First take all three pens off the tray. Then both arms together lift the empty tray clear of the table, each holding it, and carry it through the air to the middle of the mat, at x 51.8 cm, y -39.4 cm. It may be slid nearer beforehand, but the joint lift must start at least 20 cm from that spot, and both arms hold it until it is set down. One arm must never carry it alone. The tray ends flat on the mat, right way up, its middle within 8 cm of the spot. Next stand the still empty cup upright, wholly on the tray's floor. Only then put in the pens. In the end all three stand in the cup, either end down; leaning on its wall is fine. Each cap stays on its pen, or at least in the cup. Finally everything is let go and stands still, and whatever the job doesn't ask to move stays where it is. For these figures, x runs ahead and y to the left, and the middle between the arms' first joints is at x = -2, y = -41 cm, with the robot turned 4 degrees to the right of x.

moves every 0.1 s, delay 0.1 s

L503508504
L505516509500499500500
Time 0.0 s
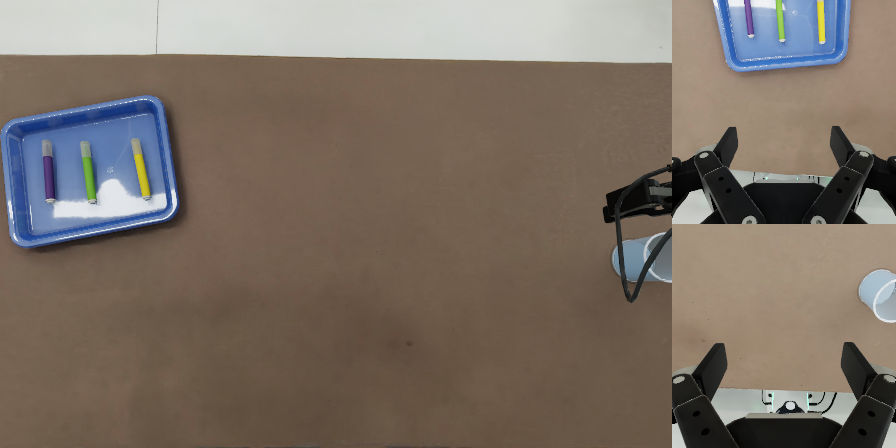C582 R600639274498600491600502502088e606583161 L387632271500600500599500513088e401583154

L511533518500498500492
L515547527500496500492
L520562534500495500486
L523570538500494501493
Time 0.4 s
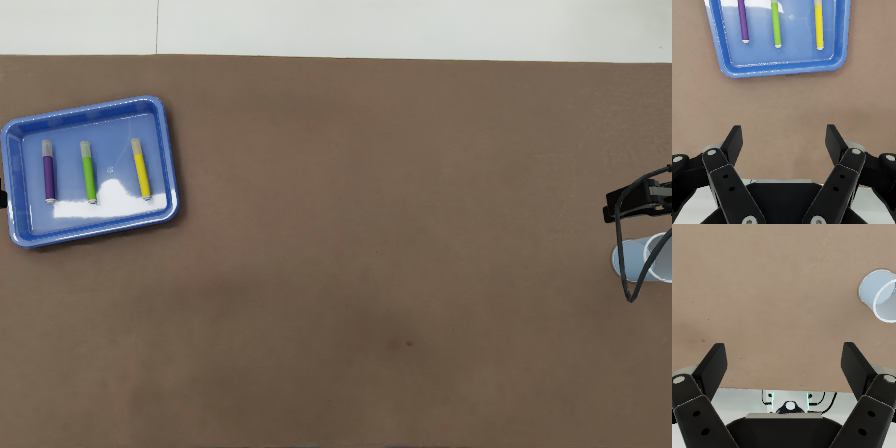C582 R600639274498600491600502502088e606583161 L390643277501600500599499514080e401584159

L524574540500494501488
L523574540500494501493
L521572540500494502488
L519570540501494502493
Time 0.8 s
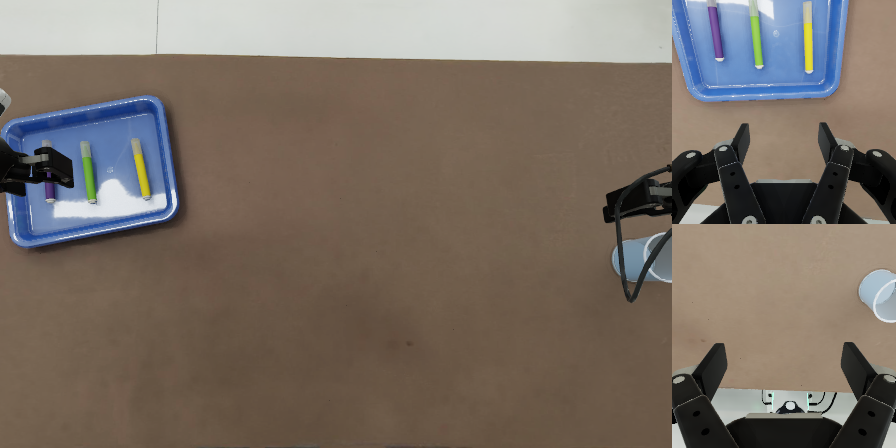C582 R600639274498600491600502502088e606583161 L398666289502600499598498519067e401588170

L519569540501494502487
L519568541501494502493
L516565536501495503490
L514561533501496502500
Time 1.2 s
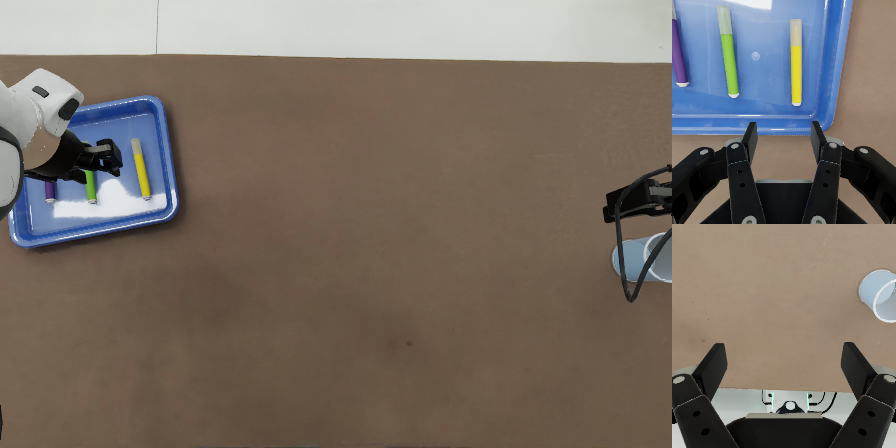C582 R600639274498600491600502502088e606583161 L404688299502600499597499524054e401595182

L509552526501496502500
L504544520501497502500
L500531514501498502500
L498521511501498502500
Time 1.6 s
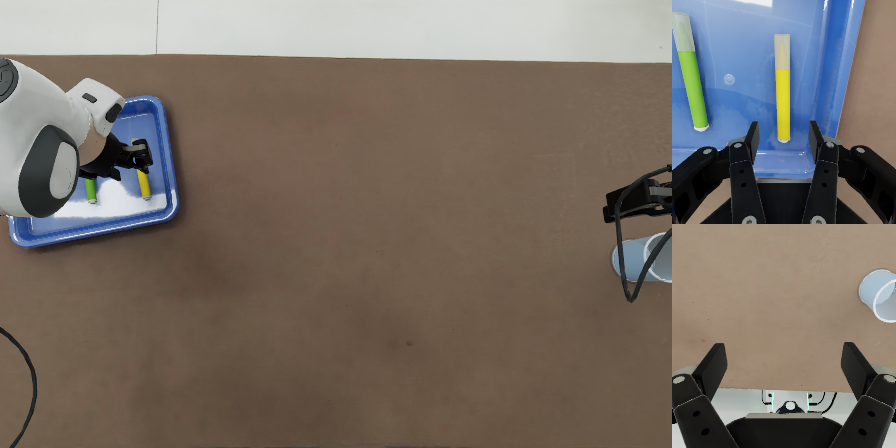C582 R600639274498600491600502502088e606583161 L407705304502600499597499526051e401601190

L497509509502498502500
L497501508502498502500
L497497507502499502500
L497496506501499502500
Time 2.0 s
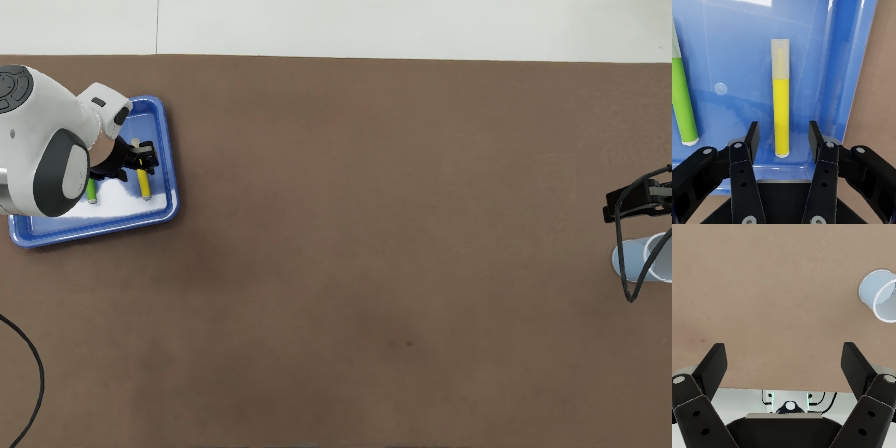C582 R600639274498600491600502502088e606583161 L407708305502600499597498526051e400603192

L497497506501499502500
L497497505
L497498505
L497498505
L497498505
L497498505
L497498505
L498498504
L499499503
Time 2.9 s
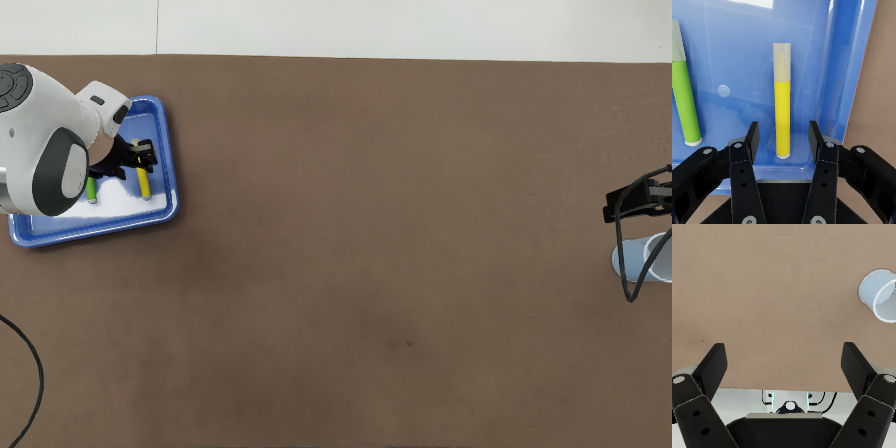C582 R600639274498600491600502502088e606583161 L407707306501600500596499526051e400603192

hold
hold
hold
L500507501
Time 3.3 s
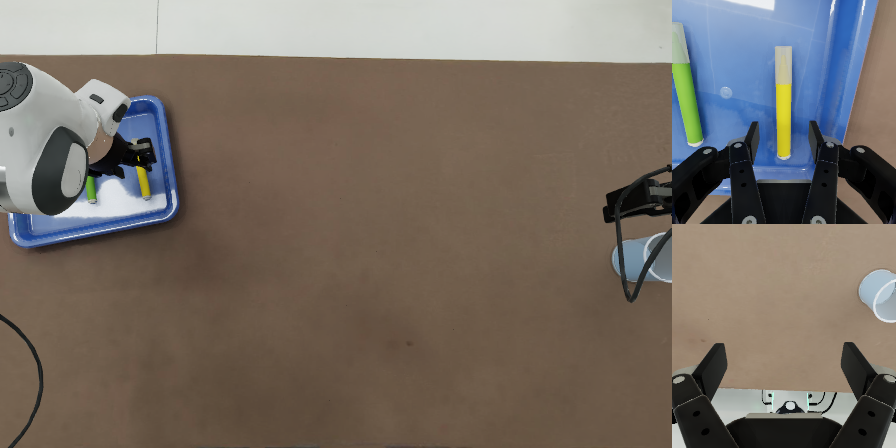C582 R600639274498600491600502502088e606583161 L406707306500600500596500527051e400603192

L500512500
L500517500
L500521501
L500520501
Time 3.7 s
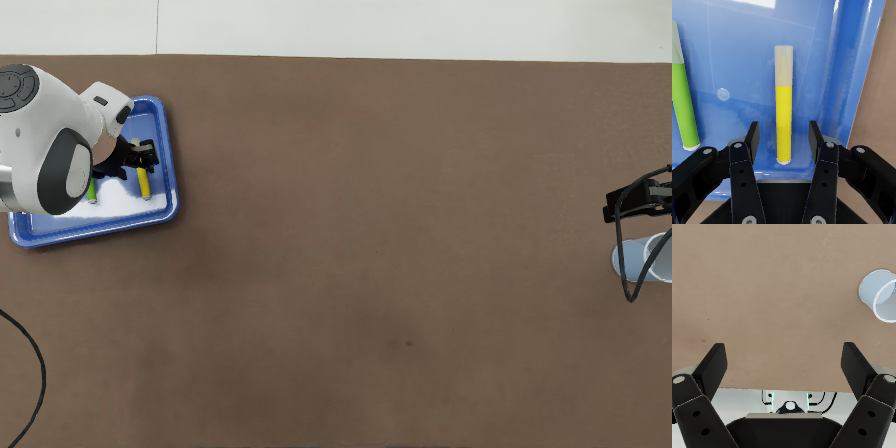C582 R600639274498600491600502502088e606583161 L407711306500600499596500527051e400604194

L500518501
L500511500
L499505499
hold
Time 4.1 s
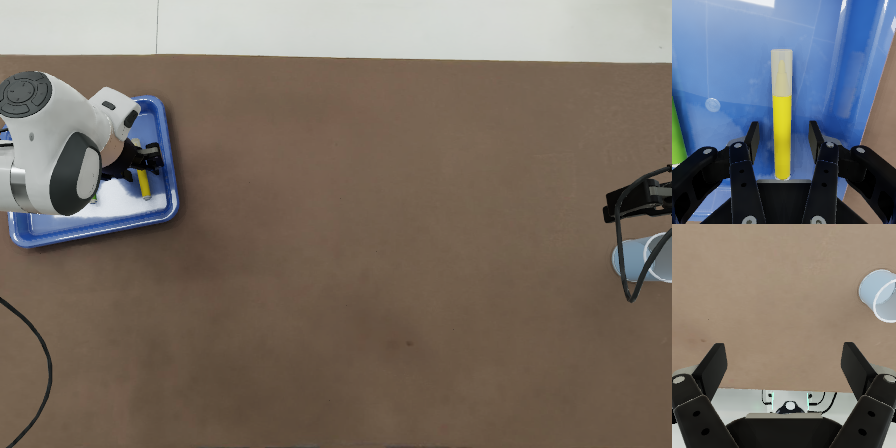C582 R600639274498600491600502502088e606583161 L407716306500600499596500527051e400606195

hold
L499499499501499501460
L499499499501499501460
L499499499501500501460
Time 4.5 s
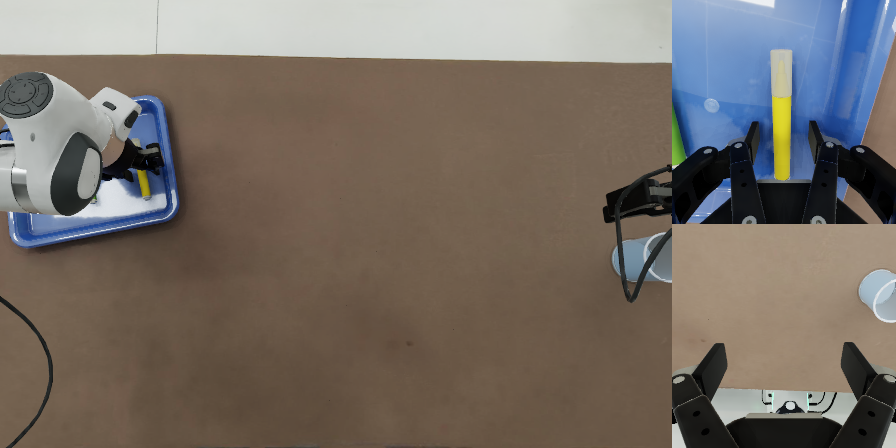C582 R600639274498600491600502502088e606583161 L407715307500600499596500527034e400606195

L498501497501500500466
L495502496500500500483
L495502496500500500485
L496492496500500500485
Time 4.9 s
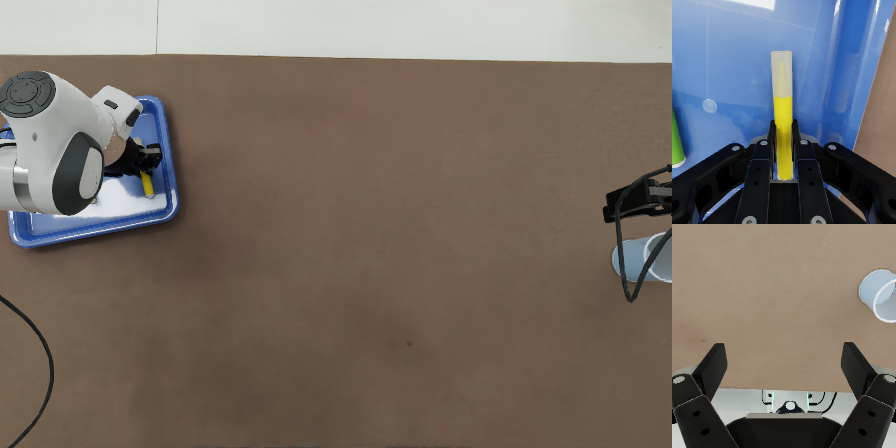C582 R600639274498600491600502502088e606583161 L407715307500600500596500527016e401606195

L496482496500500500485
L496461490500497500490
L497441484500495500490
L500439457499483500490
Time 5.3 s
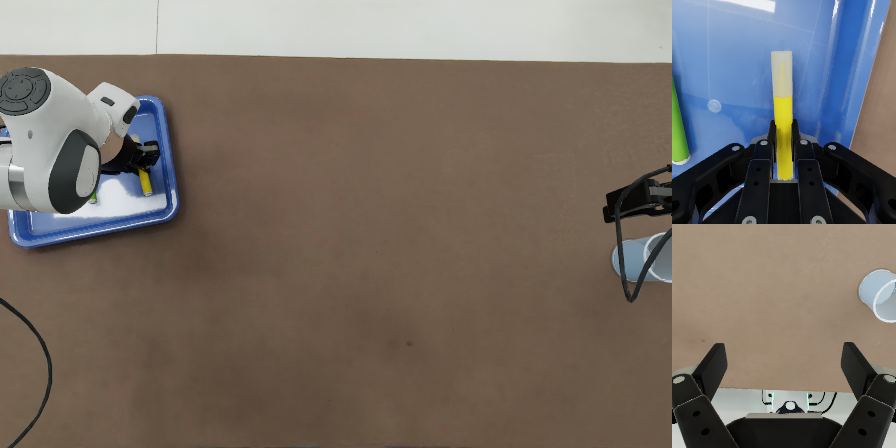C582 R600639274498600491600502502088e606583161 L407710308499600501596500529016e401603192

L503445433499473499490
L506465409499464499490
L508482393499460498490
L508493386499458498490
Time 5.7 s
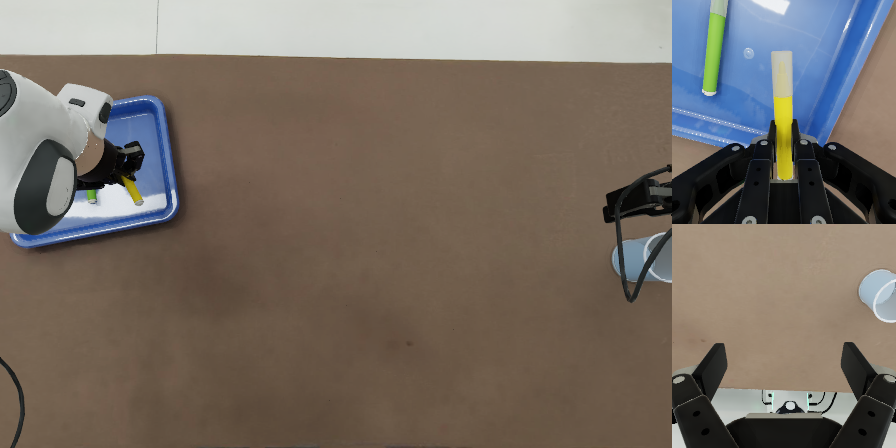C582 R600639274498600491600502502088e606583161 L408696292497600500582502558016e402593178

L508498386501457497490
L507499387502457497490
L506499388502456497490
L506498389502456497490
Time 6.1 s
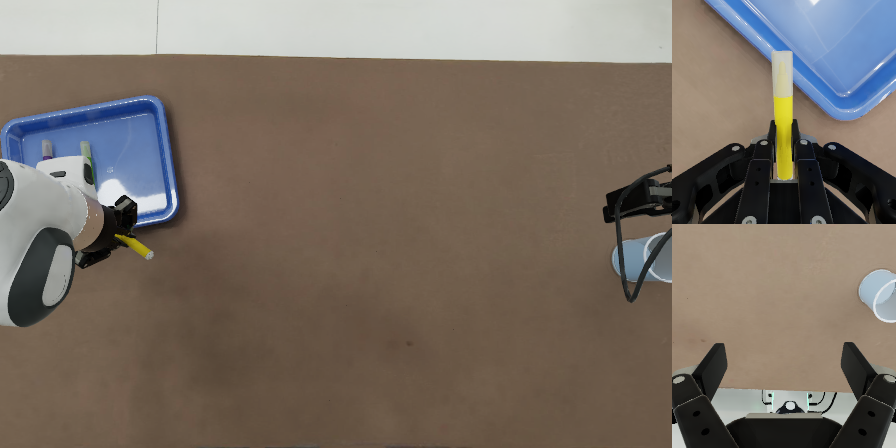C582 R600639274498600491600502502088e606583161 L410696264497600498549503587016e405584155

L507498391503456498490
L507506400504460498490
L507514409504464499490
L503526432504474498490
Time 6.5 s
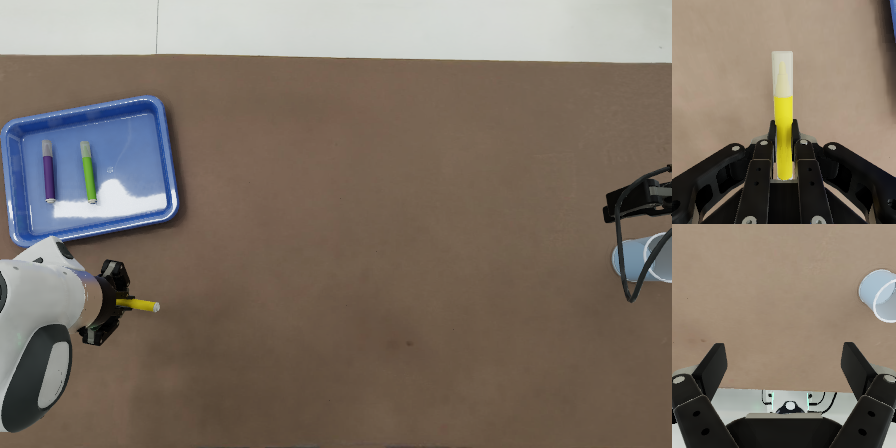C582 R600639274498600491600502502088e606583161 L414697237498600497509503600016e406582132

L500536452503482498490
L498535472503490498490
L498531484501494498490
L499520490501496498490
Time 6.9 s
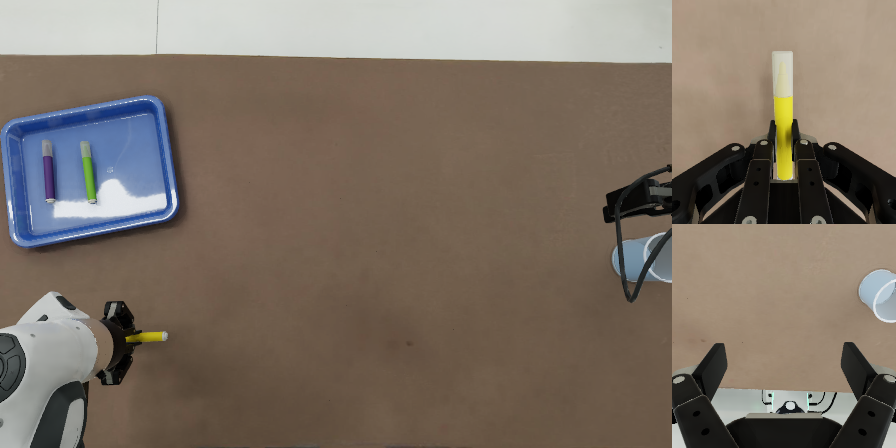C582 R600639274498600491600502502088e606583161 L414706227498600499496501600016e408583122

L499512494500497498490
L500507495500498498490
L500505496501498498490
L500505496
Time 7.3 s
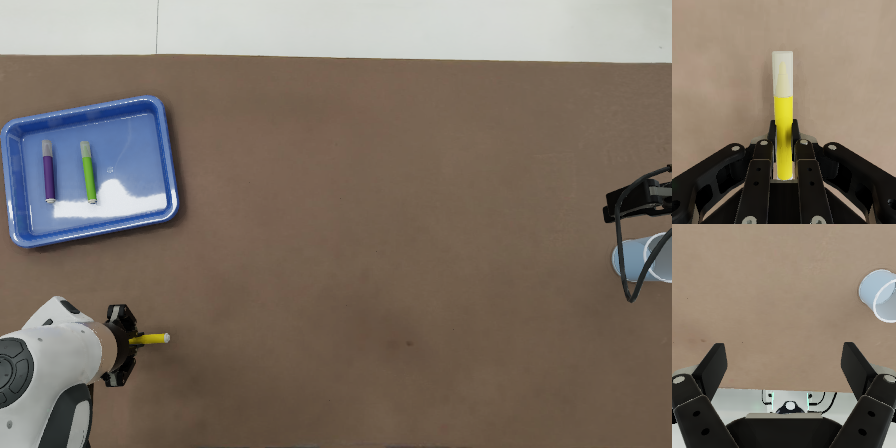C582 R600639274498600491600502502088e606583161 L414707226498600499495501600016e408583123

L500505495
L500505495
L500505494
L500505494
L500505494
L500505494
L500505494
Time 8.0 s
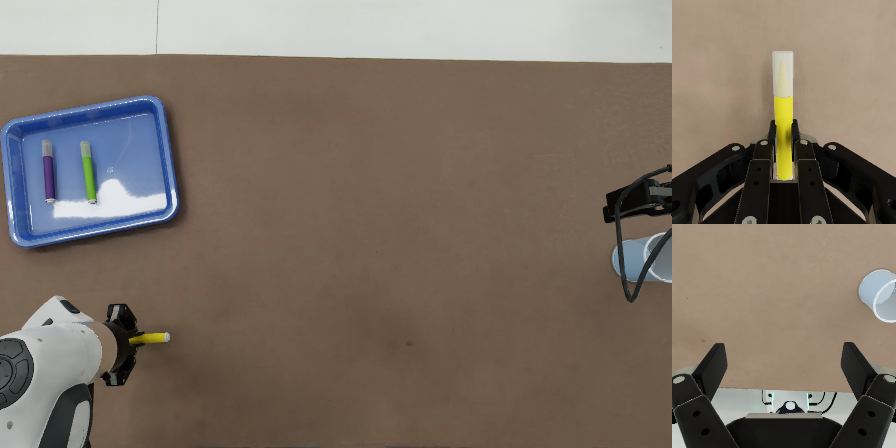C582 R600639274498600491600502502088e606583161 L414708226499600500494500600016e408583123

L499504495
L498502496
L499500498
L499498499
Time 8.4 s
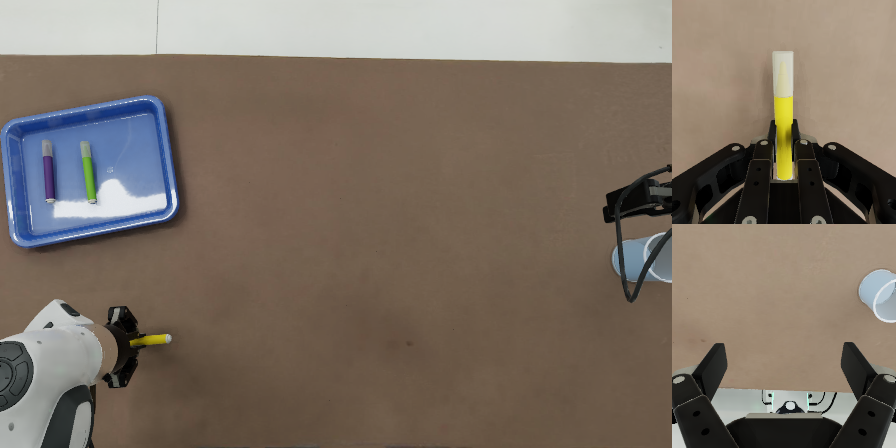C582 R600639274498600491600502502088e606583161 L414709225499600500492500600016e408583123

L500498499
L500498499
L500498499
L499498499
L499498499
L499498499
L499498499
L499498499
L499503499
L499508499
L500513498
